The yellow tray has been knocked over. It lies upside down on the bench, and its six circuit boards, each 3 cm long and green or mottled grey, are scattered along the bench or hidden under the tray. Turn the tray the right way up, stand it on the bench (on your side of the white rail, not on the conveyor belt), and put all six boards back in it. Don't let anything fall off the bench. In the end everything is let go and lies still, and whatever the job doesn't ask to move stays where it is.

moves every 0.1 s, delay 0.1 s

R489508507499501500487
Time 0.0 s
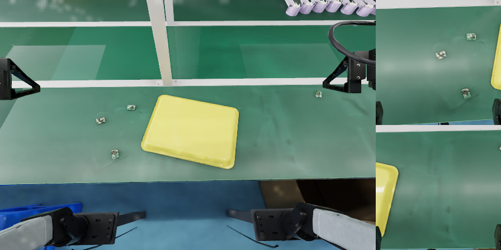C563 R586567309498589546600501501098 L410567306502588547600499499098

R478515513498502500487
R469522519497503500492
R478516516498505501500
R482516518499507500500
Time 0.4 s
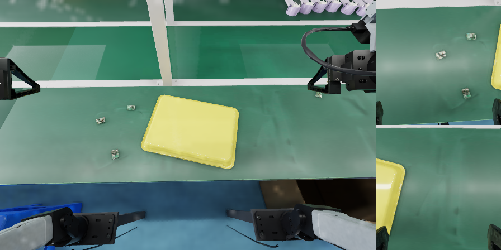C563 R577573313497590543600502504086 L410567306502588547600499499098

R480516519500508500500
R473521522499507500500
R478516518499506500500
R480517519499508500500
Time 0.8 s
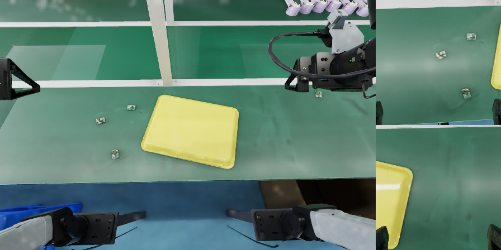C563 R569579318498591541600501501086 L410567306502588547600499499098

R479517519499508500500
R472521521498507500500
R479517517498506500500
R479517517499507500500
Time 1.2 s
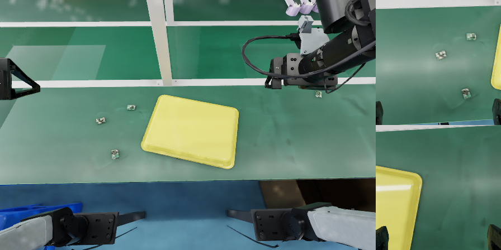C563 R560585323500593538600501497086 L410567306502588547600499499098

R478516518500507500500
R471519521499506500500
R478515518499505500500
R478513520500506500500
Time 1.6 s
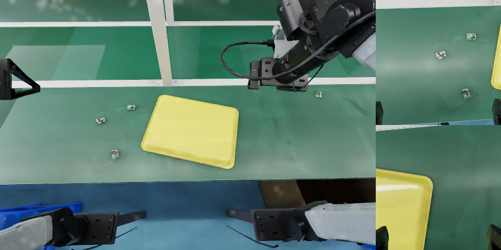C563 R552593327502594534600500494086 L410567306502588547600499499098

R476509521502506500500
R469511524502506500500
R476510519501505500500
R477512519500506500500
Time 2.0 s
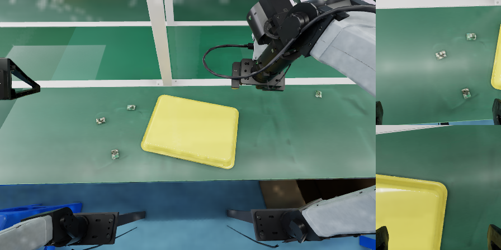C563 R543598333503595533600500491086 L410567306502588547600499499098

R476512520500506500500
R470514523500506499500
R476512517500504499500
R477514516499505499500
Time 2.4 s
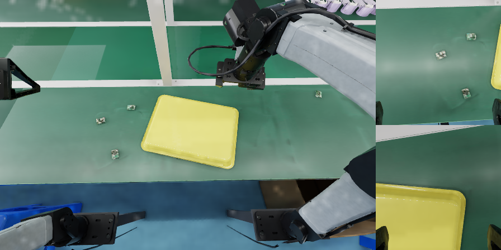C563 R535604338503595531599500488086 L410567306502588547600499499098

R477513517499506499500
R471516521499506499500
R477515513498504498500
R479518510497504498500
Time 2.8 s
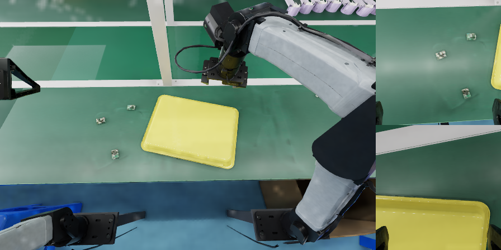C563 R527608344503595531599502485086 L410567306502588547600499499098

R479517511496505498500
R473519517497506498500
R480517510497504497500
R486526504496504497500
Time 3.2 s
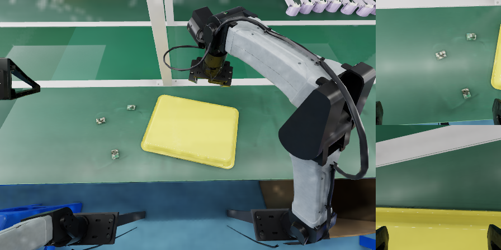C563 R516615351503595530598503481086 L410567306502588547600499499098

R491531502495504497500
R490534507497504497500
R491529506498503497500
R494527503498502498500
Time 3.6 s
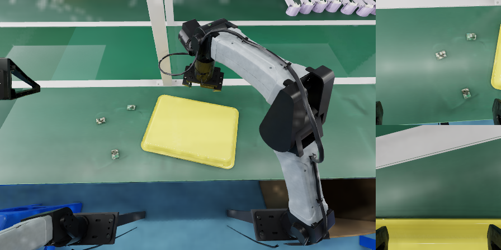C563 R514625352506597524598499479086 L410567306502588547600499499098

R497520502
R499519503
R501522501
R501520500
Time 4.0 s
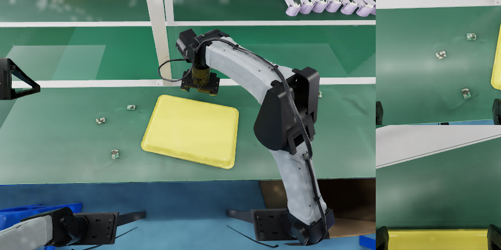C563 R513629352506597525598500478086 L410567306502588547600499499098

R501517501
R501517500
R502517499
R503518499499502498500
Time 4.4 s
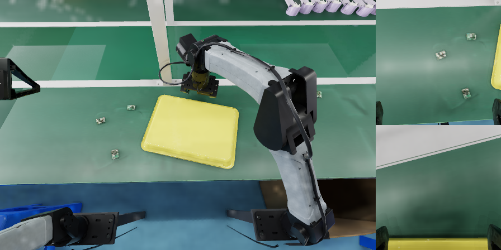C563 R512633353505596526598501478086 L410567306502588547600499499098

R503519498498502497500
R503516498498501497500
R503513498498501497500
R503510498498501497500
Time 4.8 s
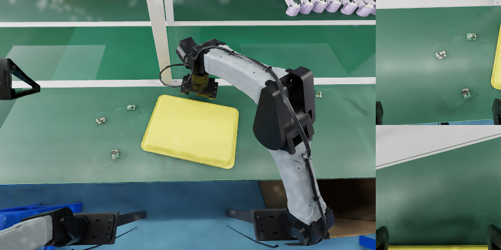C563 R512635353505596526597501478086 L410567306502588547600499499098

R504509497498501497500
R504509497498501497500
R504509497498501497500
R504509497498501497500
R504509497498501497500
R504508497498501497500
R503505497
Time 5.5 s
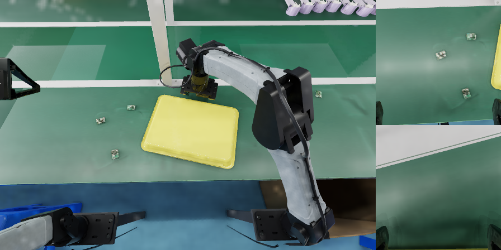C563 R512637353506597525597500477086 L410567306502588547600499499098

R502502498
R501499498
R501499499
R501499499
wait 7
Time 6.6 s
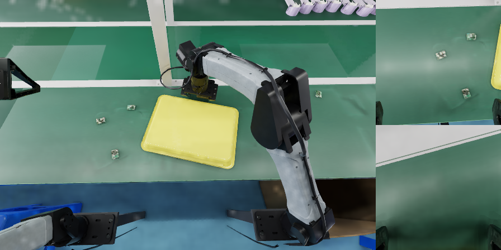C563 R513638353507597525597499477086 L410567306502588547600499499098

R499498500
R499498501
R499498501
R496499494 L511506492502504503470
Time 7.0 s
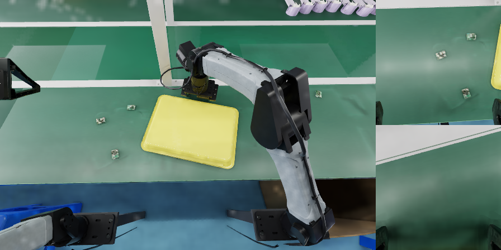C563 R513638353508597524597498477086 L410567306502588547600499499098

R494500488 L522512484505508506469
R494501484 L527514478506510508483
R493502479 L528510477509510509500
R492504474498498502500 L525509480511509510500
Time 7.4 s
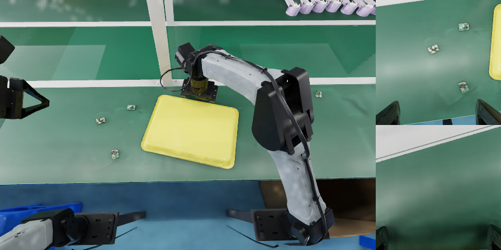C563 R513638352509596527597498475085 L419572299502587550599505487068

R492504472497497502500 L523512483509508510500
R493506468496497501500 L522513483509507510500
R492508461493498502500 L522512484510506510500
R492510457490498502500 L520512484509505509500
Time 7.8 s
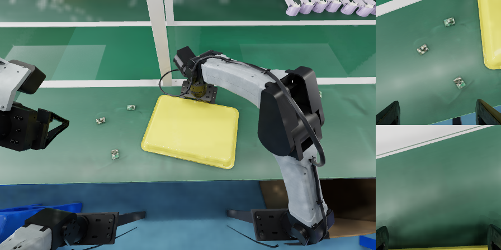C563 R512638351509593534597499476085 L430578291503583556594517471068

R491512453488499502500 L519512484510504509500
R491514450487499502500 L519512484510503509500
R491516448486499502500 L518512484510502509500
R491517444485499502500 L517512485510501509500
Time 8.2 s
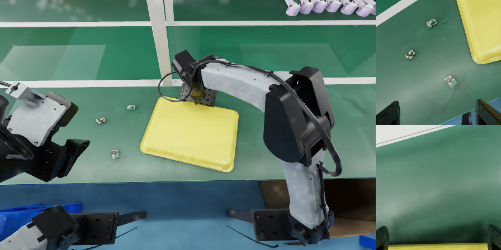C563 R511637347509592537597500476085 L441583284506579562586527457068

R491519442484499503500 L515513484511500509500
R491520441483498502500 L513513484511500509500
R491521439482498502500 L513514484511500510500
R491522437481498502500 L514514484512500510500
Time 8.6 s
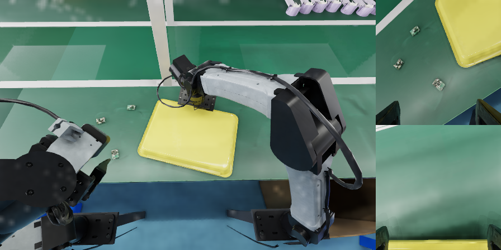C563 R510636343509592539597501475085 L451588277507574567578538450068

R491523435480498502500 L513513486512500509500
R491524433479498502500 L515513485512502509500
R491524432478498502500 L516512486512503508500
R492525431477498502500 L515510487512504508500
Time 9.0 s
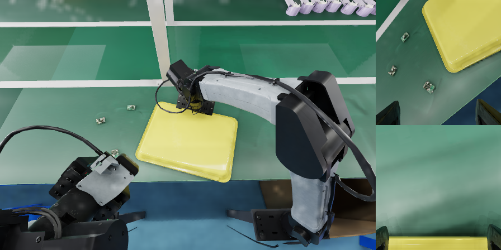C563 R509635339509591540597502475085 L460594270506570571568549446068

R492526429477498502500 L517511485512506508500
R492526427476498502500 L519511485513507509500
R494527431476497502500 L511506492511504507500
R495527432475498502500 L509505494510504506500
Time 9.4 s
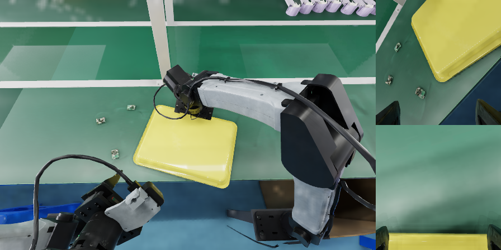C563 R507635334509591541597502475085 L469600262507565576557559443068

R494528429475497502500 L512507492510506506500
R495528432475497502500 L509505495509505505500
R494528427474497502500 L514511490510508508500
R495528431474497501500 L507505497509505505500
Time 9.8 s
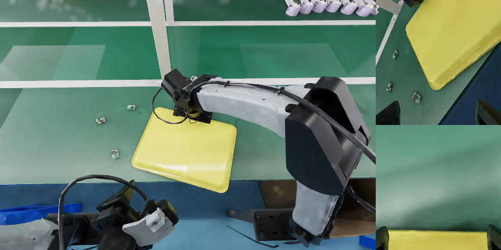C563 R507635331508591541597503475085 L473603259509562578551564443068

R496529431474498501500 L507504497509505505500
R495529426473497501500 L509511494510509507500
R496529428473497501500 L506508497510507506500
R497529431473497501500 L502505500508505505500
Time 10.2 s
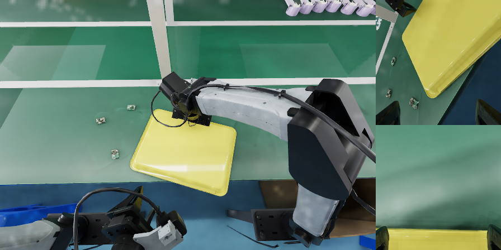C563 R505634328508591541597503475085 L477608256512559580544569443068

R497529426472497502500 L506508497510508507500
R497530428473497501500 L504505499509507506500
R498530430473497501500 L502504500509506507500
R499530433473497501500 L499499503507504505500
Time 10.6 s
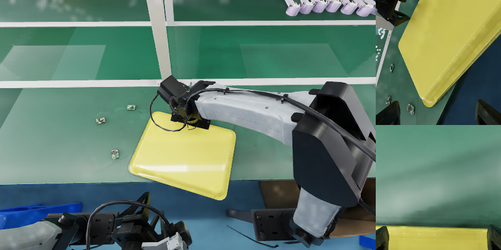C563 R505634325507591541597504475085 L479611254514557581539572443068

R498530427472497501500 L502509499510509508500
R498530428472497501500 L501509500509508508500
R498530429472498501500 L500507501509507508500
R500531434472497501500 L499498504507503504500
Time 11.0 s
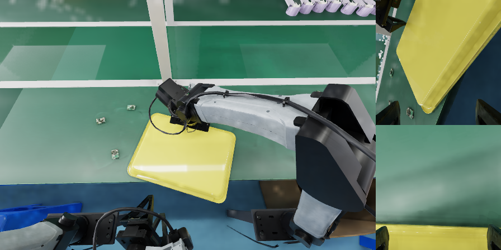C563 R504634323507591541597504475085 L480615252516555582533575443068

R498531426471497501500 L502508499509508507500
R498531426471497501500 L501508500509507508500
R499531428471498500500 L499506501508506508500
R500531432471498500500 L499498504507504505500
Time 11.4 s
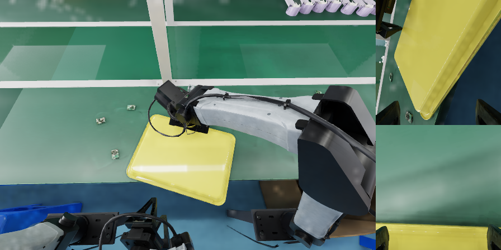C563 R504634321507591541597504475085 L481618251517554582528578443068

R501531434471497500500 L498494505506503503500
R501531434471497500500 L497494505506503503500
R501531434471497500500 L496494505506502504500
R501531434471497500500 L495494506506502504500
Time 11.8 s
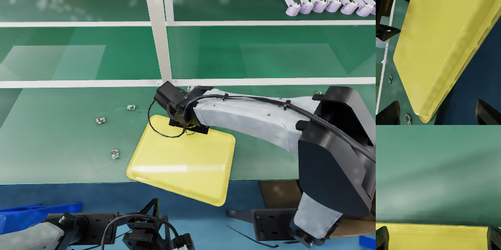C563 R504634321507591541597504475085 L482618251518554582527578443068

R501531434471497500500 L495494506506502504500
R501531434471497500500 L495494506506502504500
R501531434471497500500 L495494506506502504500
R501531434471497500500 L495494506506502504500
R501531434471497500500 L495494506506502503500
R501531434471497500500 L495494506506502503500
R500500500500500500500 L500500500500500500500
hold
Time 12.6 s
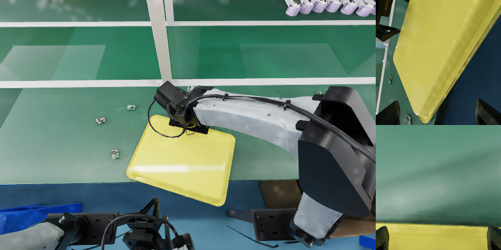C563 R504634321507591541597504475085 L482619251519554582527577443068

R499501497
R498502496 L497498502
R498502496 L496498502502500503500
R498502496 L496498502502500503500
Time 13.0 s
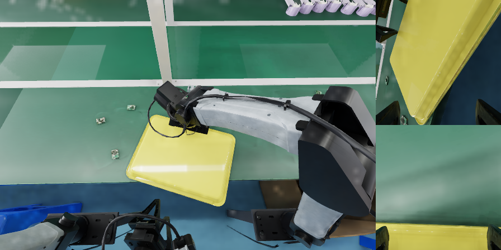C563 R504634321507591541597504475085 L483619250520555582529576442068

R500507497491500501500 L495504501505504505500
R502512499484501501500 L494510499508507508500
R503517498477501502500 L493516498511510510500
R506521493473501502500 L494517498514511511500
R505517477478500502500 L496515499515512510500
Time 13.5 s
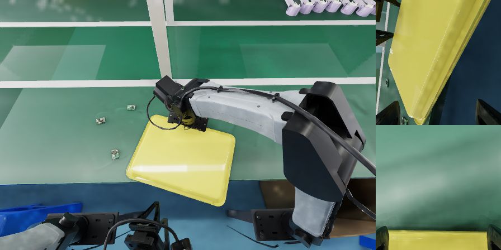C563 R503637324506596528596502472085 L481624249521552583519581444068

R501513461484499501500 L497513498515513509500
R499510450489498500500 L497513499515513509500
R497512439489498499500 L498513498515513509500
R495514429487499500500 L498513499516513509500
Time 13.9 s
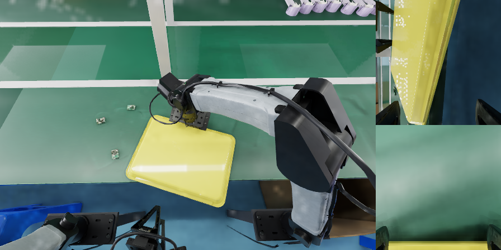C563 R503637323506596527596502471085 L480630247526547585507586450068

R495517425486499500500 L498513498515513508500
R497518435484499500500 L498512498515513508500
R500520444483500500500 L499512498515513508500
R502520453482500500500 L500506500512510506500
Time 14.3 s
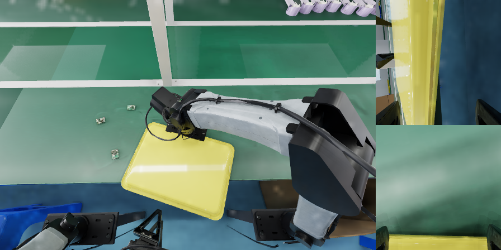C563 R501636314506595532596503472085 L480637245533539586493592461068

R503521454481500500500 L500500502509507504500
R504517463481500500500 L500495503507504502500
R505514469481500500500 L500494503506503502500
R505512474481500500500 L499494504506503502500
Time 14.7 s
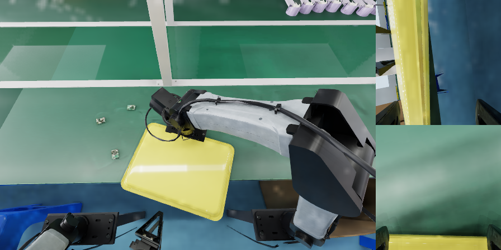C563 R501636314506595531596503472085 L480638245536537586490593464068

R505510479482499500500 L498494504506503502500
R505508483484499499500 L498494504506503502500
R505506486487498499500 L498494504506503502500
R506505489489498499500 L498494504506503502500
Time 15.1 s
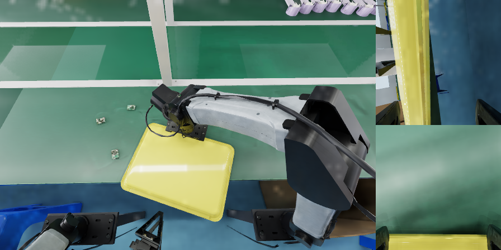C563 R501637313505597524596502471085 L480638245536537586490593464068

R506504492491498499500 L498494504506503503500
R506502495492498499500 L498494504506502503500
R506501497493498499500 L498494503506502503500
R505501496494498499500 L498494503506502502500
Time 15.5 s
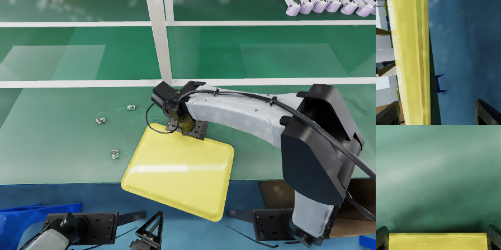C563 R501637313505598519596500470085 L480638245536537585490593464068

R504501495495497500500 L498494503506502502500
R504501495496498500500 L498494503506502502500
R504501495496498500500 L498494504506502502500
R504501495496498500500 L498494504506502502500
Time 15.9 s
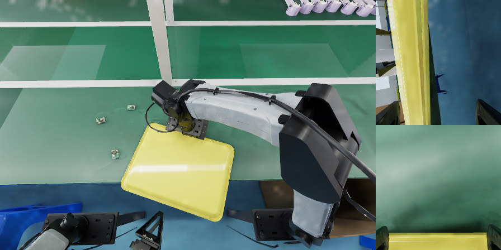C563 R501637313505598518596500471085 L480638245537537586490593465068

R504501495496498500500 L498494503505502502500
R504501495496498500500 L498495503505501502500
R504501495496498500500 L497495503505501502500
R504501495496498500500 L498495503504501502500
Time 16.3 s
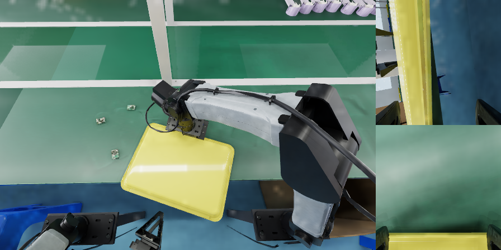C563 R501637313505598518596500471085 L480638245537536586489593466068

R504501495496498499500 L498495503504501502500
R504501496497498499500 L499495503504501501500
R503501496498499499500 L499495503504501501500
R503501496 L499495503504501501500
